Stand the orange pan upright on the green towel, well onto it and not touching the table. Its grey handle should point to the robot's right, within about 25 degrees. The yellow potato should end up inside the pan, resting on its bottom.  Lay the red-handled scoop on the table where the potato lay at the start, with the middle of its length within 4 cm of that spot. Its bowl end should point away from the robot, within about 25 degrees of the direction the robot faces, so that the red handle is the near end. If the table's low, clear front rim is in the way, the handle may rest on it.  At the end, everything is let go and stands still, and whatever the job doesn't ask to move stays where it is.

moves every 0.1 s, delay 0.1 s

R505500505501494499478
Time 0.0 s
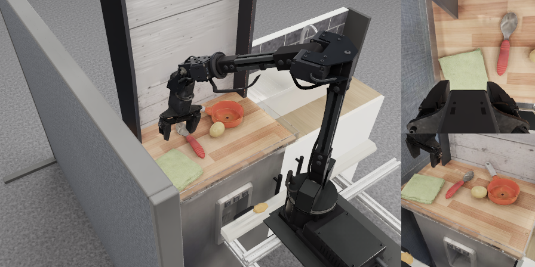C543 R489648407481598497417482447056

R511501509501488497478
R523501520502476495487
R533501530504466492500
R540501538506463492500
R541501539507461493500
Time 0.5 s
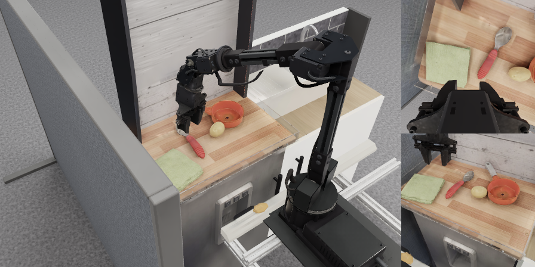C543 R500648416490599498456494410035

R542506539508460494500
R542509538509461495500
R539517534508465497500
R536524529507469498500
R528527521504480499500
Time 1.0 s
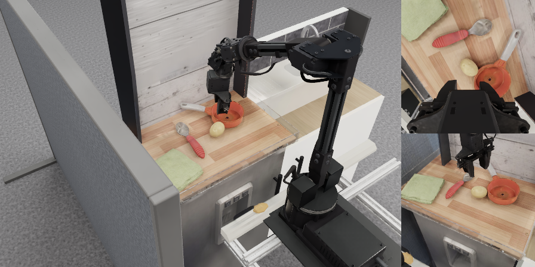C543 R517652434494599511529513405035

R520528513502488499500
R511524506500495499500
R505518500
R502510499
R502506498
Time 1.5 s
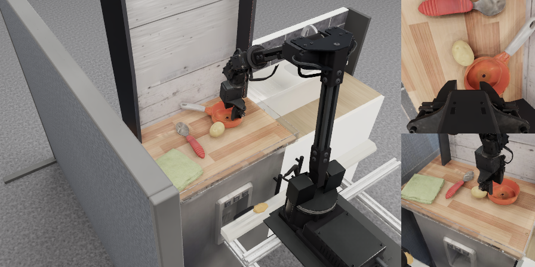C543 R522661438494599514540515409035

R502504498
R502504499
R502504499
R502503499
R502502499
hold
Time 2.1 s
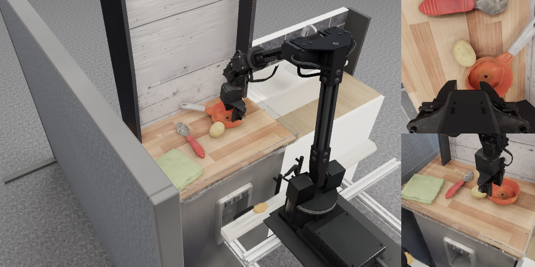C543 R523661438494599513539514409035

hold
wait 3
R500507500
R500514500
R500518499
R500518499
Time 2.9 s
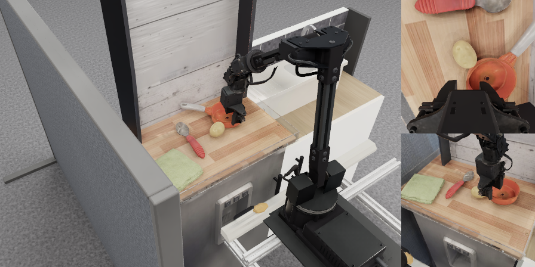C543 R523666438494599513538514409035

R500514499
R500509500
R500504500500499500465
R500501500500499500465
R499499500500499500478
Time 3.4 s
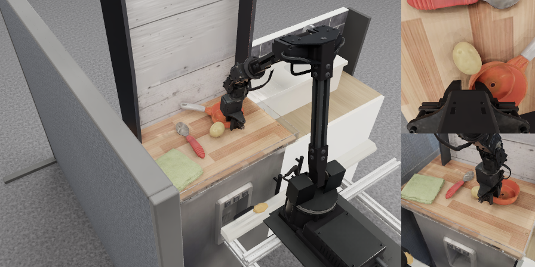C543 R523670438494599513538514409005

hold
hold
hold
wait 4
R500486501
R499473502
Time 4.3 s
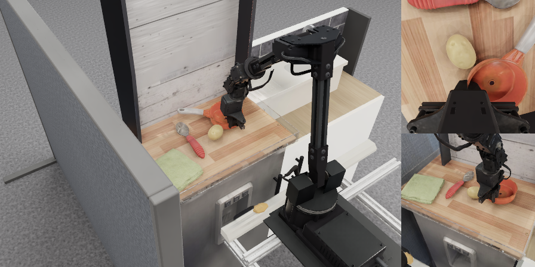C543 R523670437495599511539512409005

R498466499
R497463497503500501496
R493473483503504500496
R489483472503508501496
R481492464501520500496
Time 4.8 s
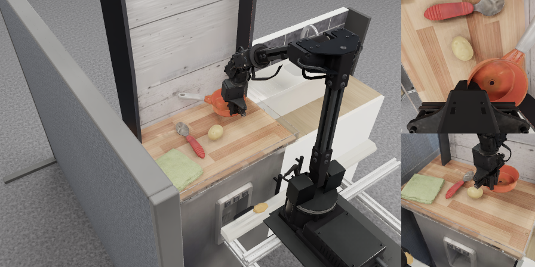C543 R522657432494599513530514406005

R477496462501534499496
R472497466501542499496
R470498468501545499496
R468499474501548499496
R464498478501548500496
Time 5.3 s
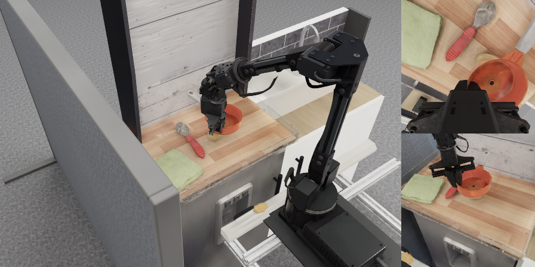C543 R509656415504599512448512416005

R463500481500548499496
R461500483500548499496
R459501485500550499496
R458501486500550499496
R460501489500547499496
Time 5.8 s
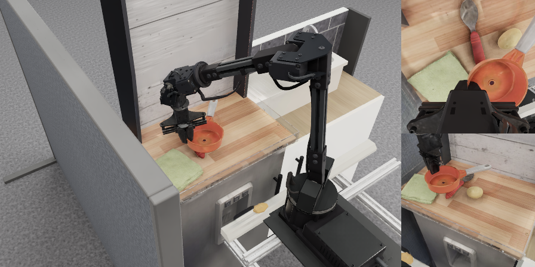C543 R490656408511599502401512496005

R462502490500544500496
R471509492500533500496
R479517493499522500496
R489519495499512499496
R495516497500503499496
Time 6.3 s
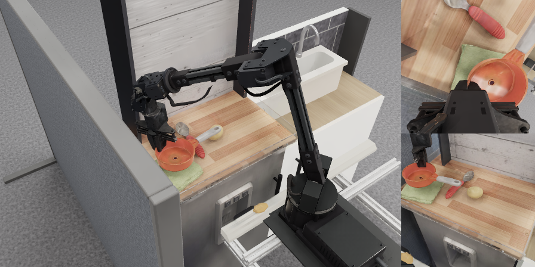C543 R479661406512599494413514547005

R497508498
R498503498
R498500499
R499500498
R499500498
R499500498
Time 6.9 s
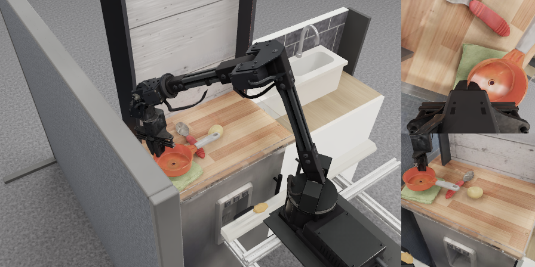C543 R478663405512599494413514548005

hold
hold
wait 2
R502506503500512500496
R505512505500522500496
R505513504499515500496
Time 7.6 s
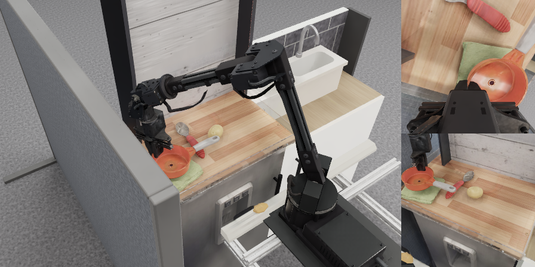C543 R477664405509599494420511559005

R505512502499505499496
R502507502500501500526
R503504502499501499526
R503502502499502499520
R502501502
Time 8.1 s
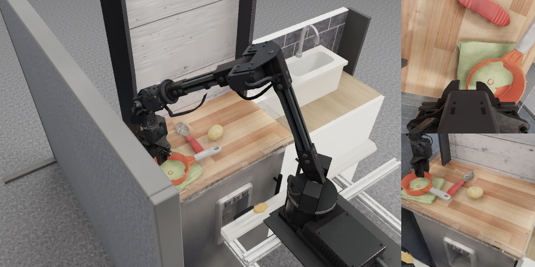C543 R477667405509599493422511561029

R502501502
R502502502
R502501502
hold
hold
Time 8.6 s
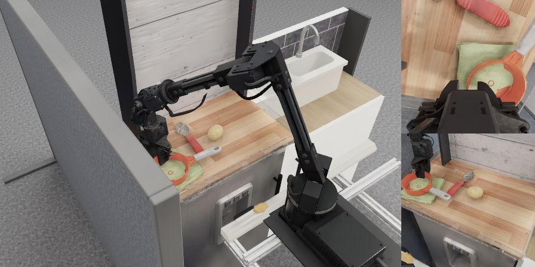C543 R478667405510599493423512562029

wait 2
R499487501
R499474503
R513470513502498502526
R525469523503497505526
R547480535504497505516
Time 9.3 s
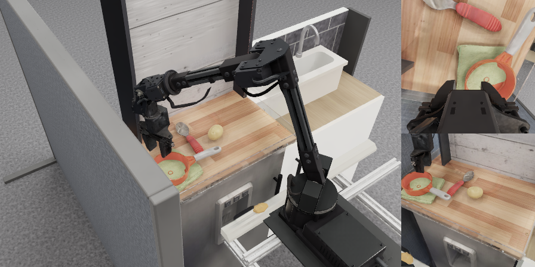C543 R481658409507599493422510562053

R561491544505497505500
R562496544506497505500
R557497540505498505500
R541504528504499503500
R528510520503500502500
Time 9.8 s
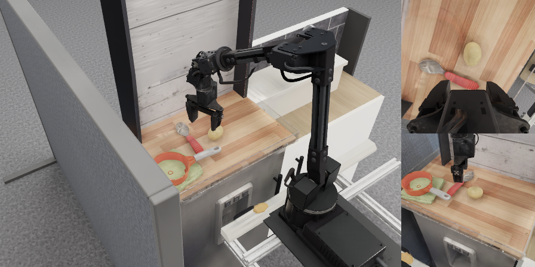C543 R508657427501600499418501558055

R514513509
R506512503
R502508500
R501504500
hold
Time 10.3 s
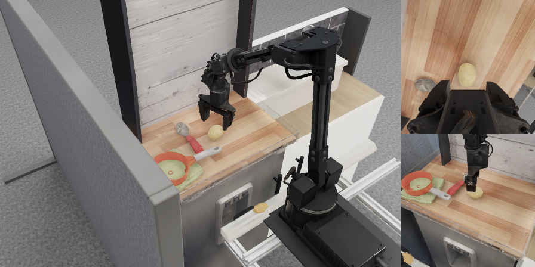C543 R511661430499600501418499557055

hold
hold
hold
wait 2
R501508500
R501516500
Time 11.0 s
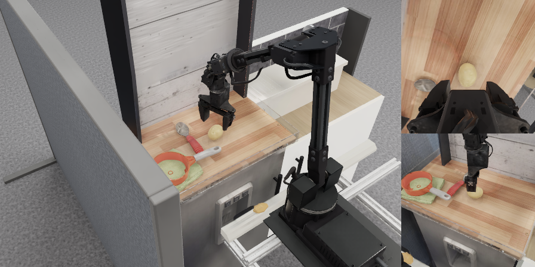C543 R510662430499600502418498556055

R501521499
R501521499
R501516499
R501511499
R500505499499500500460
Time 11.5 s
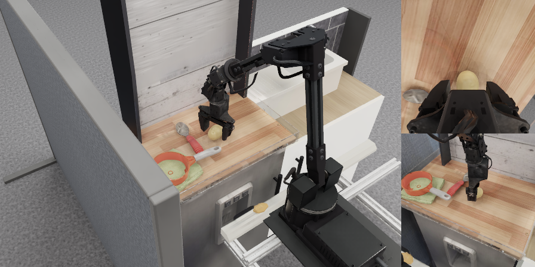C543 R511670430499600501418499557055

R500502499500500500460
R501500499500500500460
R500500499500500500470
R500500500500500500471
R500500500500500500471
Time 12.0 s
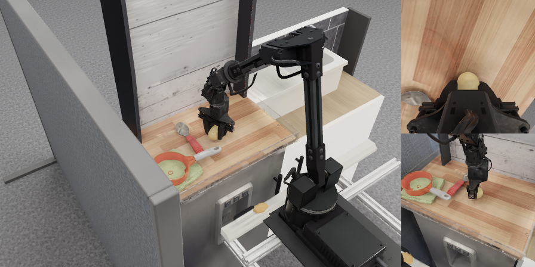C543 R511671430499600501417499556029

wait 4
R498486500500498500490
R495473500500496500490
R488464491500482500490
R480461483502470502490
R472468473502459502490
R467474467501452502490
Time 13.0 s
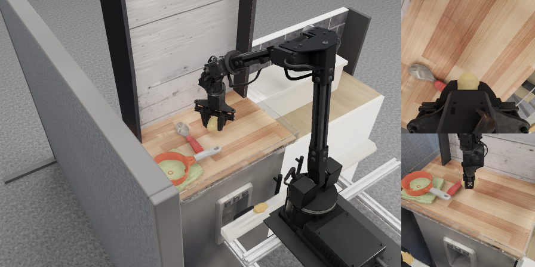C543 R507659424500600500403500523017

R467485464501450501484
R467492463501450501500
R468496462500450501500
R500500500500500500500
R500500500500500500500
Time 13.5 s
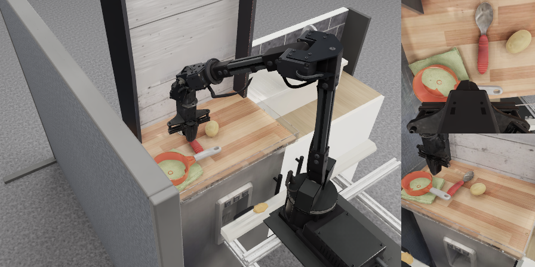C543 R495655409499600501410500456000

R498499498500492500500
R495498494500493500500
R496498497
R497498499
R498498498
